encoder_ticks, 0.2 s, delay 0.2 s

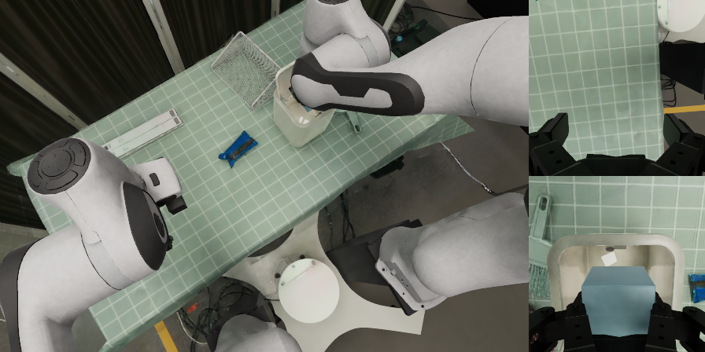R joints 2 -4 6 -139 0 133 135, 466 -190 200, -3 0 -100, -13 99 0, 39. L joints 0 -40 1 -154 1 112 46, 322 259 304, -4 0 -100, -100 0 4, 85. Camera 141 113 964, 24 -12 -96, -47 -89 0
2067,1999,2113,464,2053,3566,3583,39,2051,1594,2058,297,2058,3317,2568,85

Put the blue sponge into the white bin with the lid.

2066,2037,2114,433,2047,3650,3586,0,2051,1594,2058,297,2058,3317,2568,85
